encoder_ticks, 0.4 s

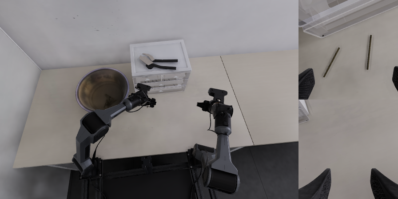R joints -12 55 -41 0 49 0, 221 -376 196, 48 -18 -86, -33 -94 2, 50. L joints -53 117 -86 22 48 -43, 344 -16 88, 39 -4 -92, -32 -94 -10, 98. Camera -115 -32 988, 46 -2 -89, -9 -100 -2
1915,2672,1585,2047,2611,2046,50,1441,3381,1075,2294,2591,1563,98

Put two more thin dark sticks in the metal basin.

1915,2672,1585,2047,2611,2046,50,1467,3413,1137,2294,2466,1557,98
